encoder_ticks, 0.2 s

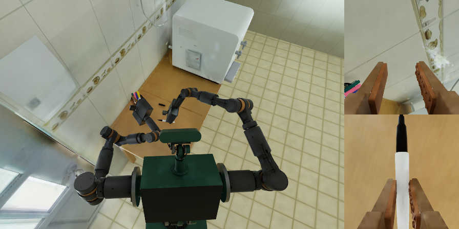R joints 38 104 122 47 -7 54 -53, 455 45 117, -14 38 -92, 96 -19 -22, 10. L joints -12 92 146 109 43 -123 78, 496 247 320, 82 56 6, 23 -42 88, 24. Camera -119 46 1204, 49 -3 -87, -5 -100 1
2479,3235,3439,2585,1964,2659,1450,10,1910,3091,3712,3284,2535,645,2935,24

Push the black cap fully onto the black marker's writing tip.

2530,3177,3434,2636,1980,2652,1499,0,1910,3091,3712,3284,2535,645,2935,23
